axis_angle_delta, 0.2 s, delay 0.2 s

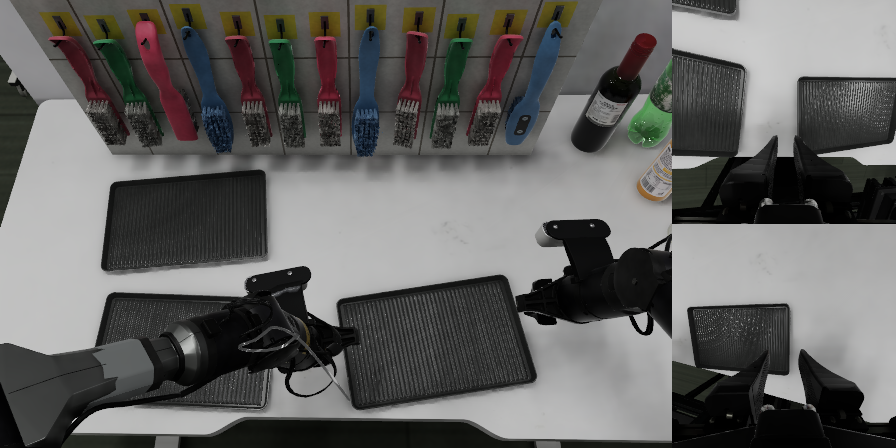R 260 -246 114, 22 21 -95, 15 -97 -18, 37. L 198 60 88, 17 -17 -97, 14 -97 20, 20. Camera -6 -2 853, 46 4 -89, 3 -100 -3

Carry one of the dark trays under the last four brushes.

right position: -2.8 0.1 -3.7; rotation: -0.03 0.97 0.22 12.5; gripper: 3.8
left position: -1.6 -3.3 -1.2; rotation: -0.29 0.64 0.71 2.7; gripper: 1.8
